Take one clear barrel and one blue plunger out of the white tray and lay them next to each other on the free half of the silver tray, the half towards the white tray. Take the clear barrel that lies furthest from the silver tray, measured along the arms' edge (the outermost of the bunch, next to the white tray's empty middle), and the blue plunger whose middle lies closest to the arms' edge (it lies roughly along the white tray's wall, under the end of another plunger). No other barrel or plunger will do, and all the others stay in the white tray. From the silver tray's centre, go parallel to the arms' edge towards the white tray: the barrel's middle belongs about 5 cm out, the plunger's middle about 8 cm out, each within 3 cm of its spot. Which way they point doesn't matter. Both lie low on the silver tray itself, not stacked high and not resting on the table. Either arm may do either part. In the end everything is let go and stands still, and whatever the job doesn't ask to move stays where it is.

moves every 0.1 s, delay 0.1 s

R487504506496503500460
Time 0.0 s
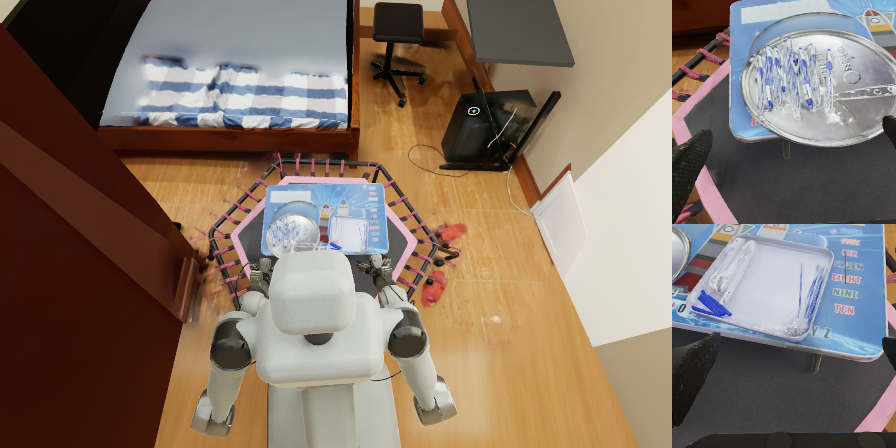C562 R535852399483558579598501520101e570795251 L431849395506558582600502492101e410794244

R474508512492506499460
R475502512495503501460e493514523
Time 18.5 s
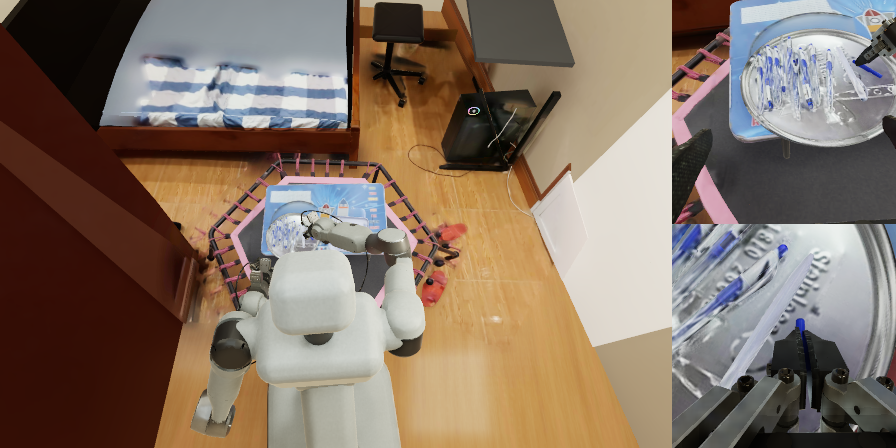C562 R465882441474589538583500556008e551769367 L431849395506558582600502492101e410794244

hold
hold
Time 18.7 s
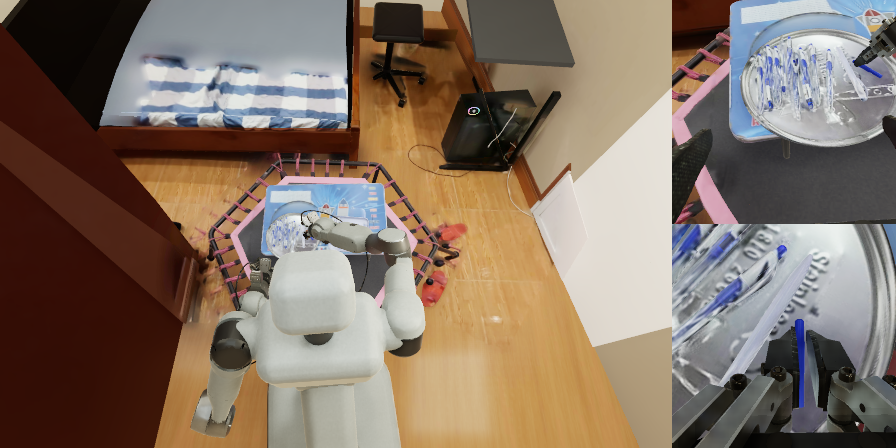C562 R465882441474589538583500556011e551769367 L431849395506558582600502492101e410794244

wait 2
R500487499
R501474499
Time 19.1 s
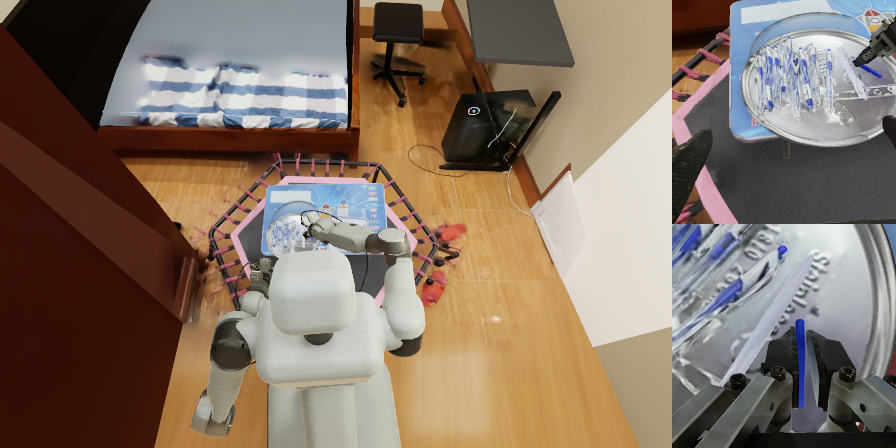C562 R465881441475589538583500556011e552769367 L431849395506558582600502492101e410794244

R505464492500500500540
R510462482500500500540
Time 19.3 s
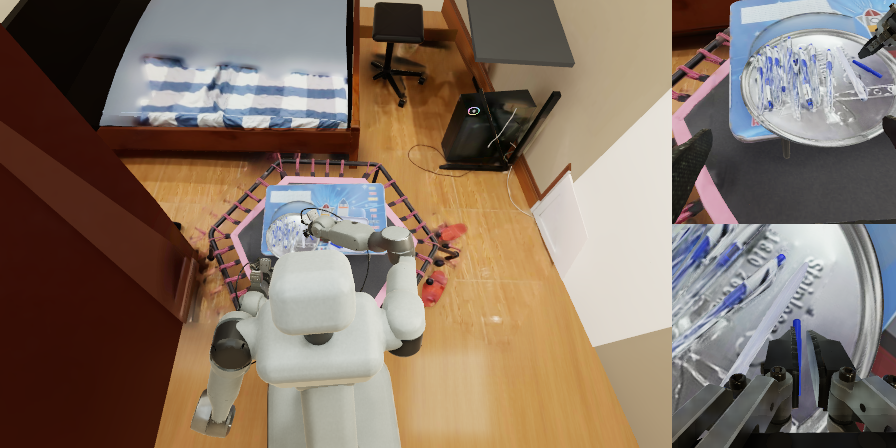C562 R467875440475589538583499556017e556767368 L431849395506558582600502492101e410794244

R510468476500499501540
R509473475500499501528e529479501
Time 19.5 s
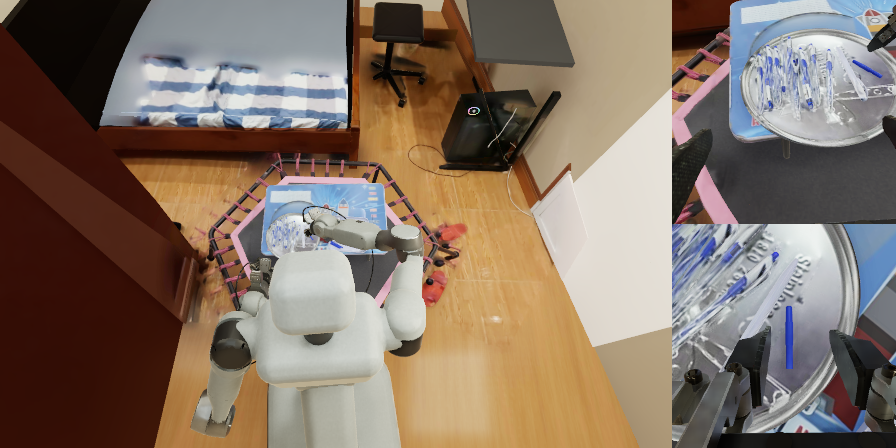C562 R470868437476589538583499555047e562764368 L431849395506558582600502492101e410794244

R504485484500499501517e515483503
R500494495501498500507
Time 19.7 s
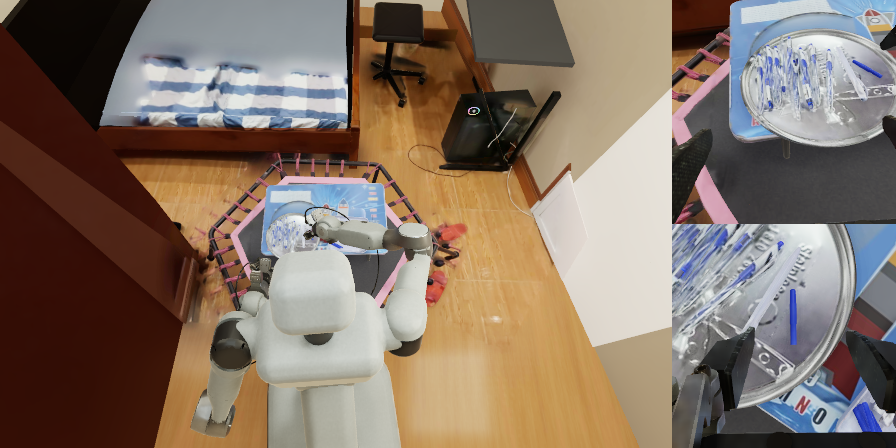C562 R471864433475589538583500555065e567760368 L431849395506558582600502492101e410794244

hold
hold
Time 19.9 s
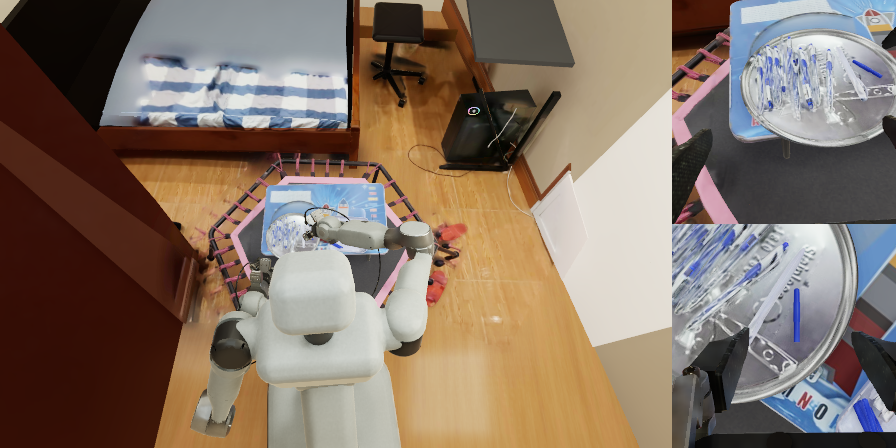C562 R471863432475589538583500556069e568759368 L431849395506558582600502492101e410794244

hold
hold
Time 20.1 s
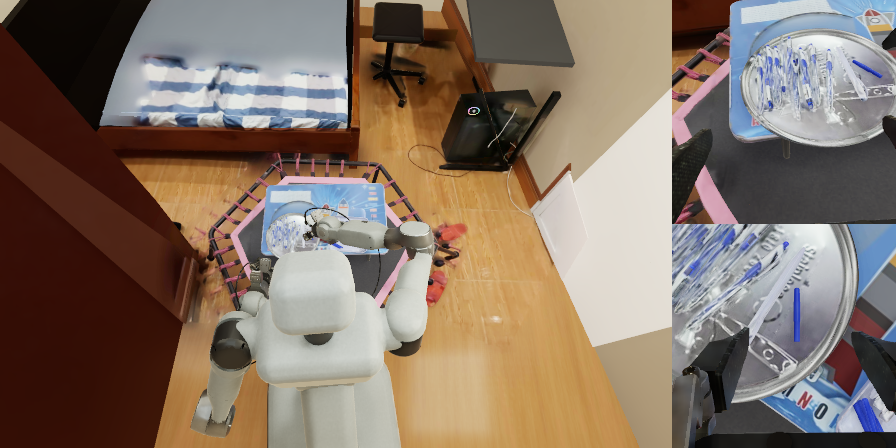C562 R471863432475589538583499556069e568759368 L431849395506558582600502492101e410794244

hold
hold
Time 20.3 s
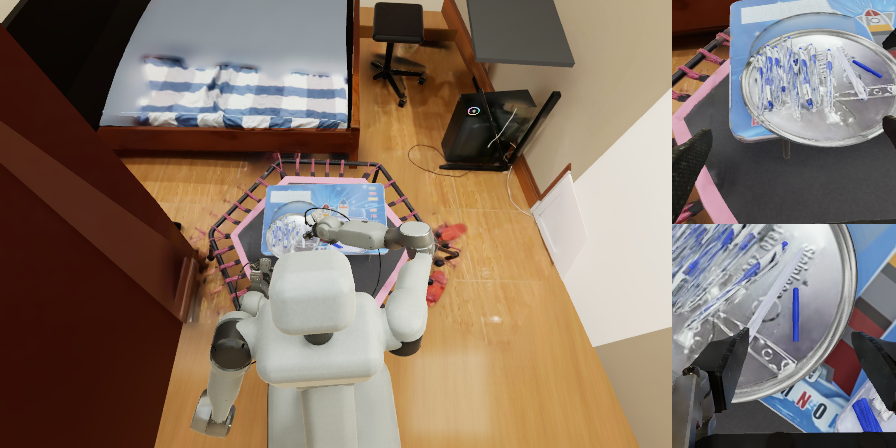C562 R471863432475589538583499556069e568759368 L431849395506558582600502492101e410794244

hold
hold
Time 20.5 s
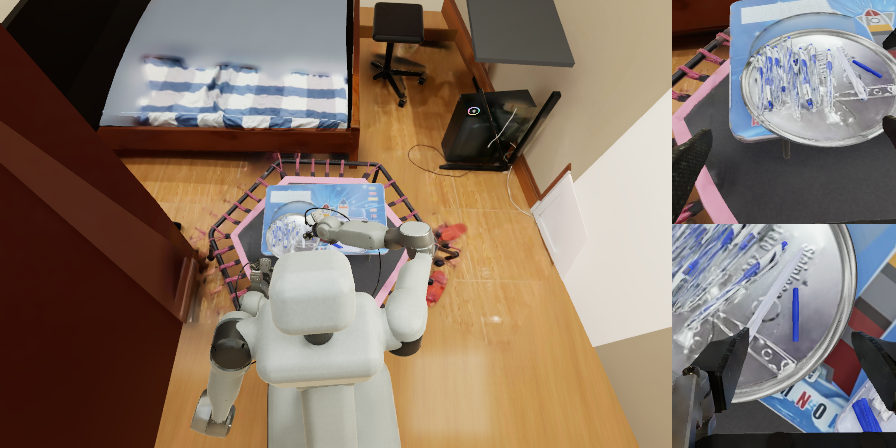C562 R471863432475589538583499556069e568759368 L431849395506558582600502492101e410794244

hold
hold
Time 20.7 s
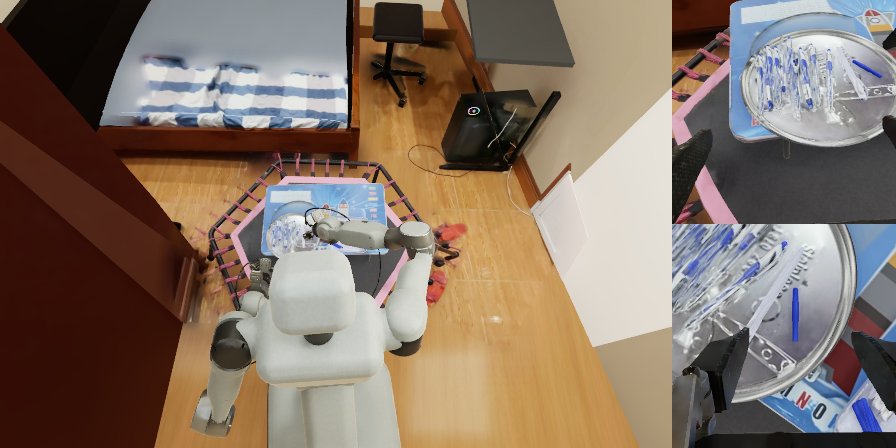C562 R472863432475589538583499556069e568759368 L431849395506558582600502492101e410794244

hold
hold
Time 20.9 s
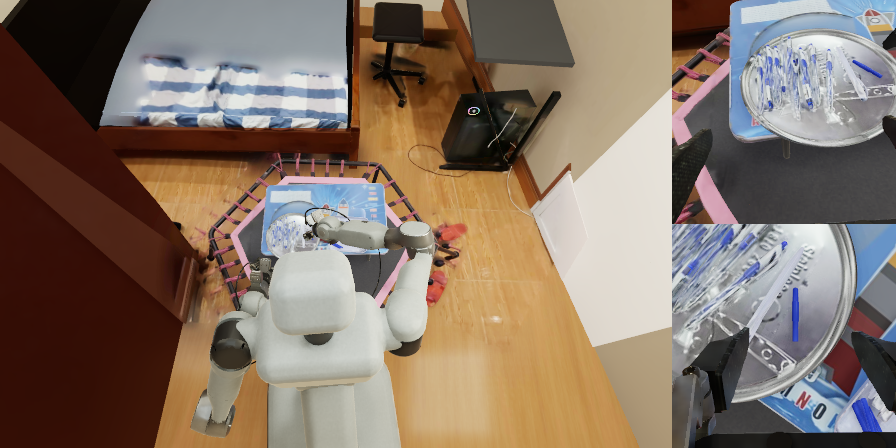C562 R472863432475589538583499556069e568759368 L431849395506558582600502492101e410794244

hold
hold
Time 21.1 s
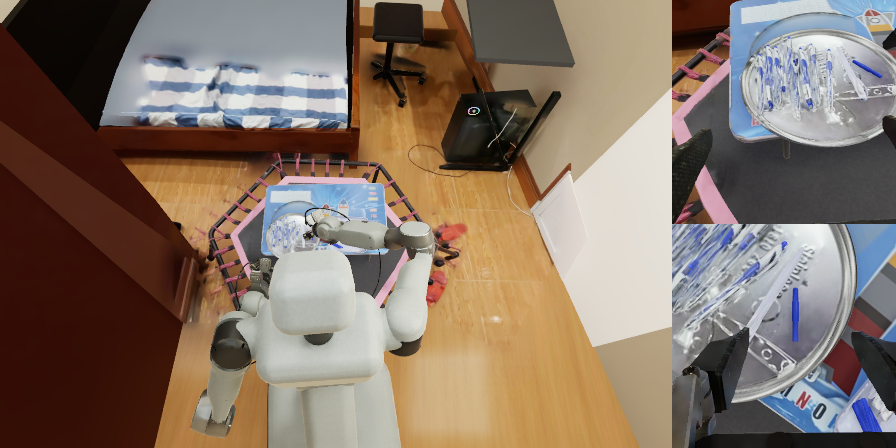C562 R472863432475589538583499556069e568759368 L431849395506558582600502492101e410794244

done
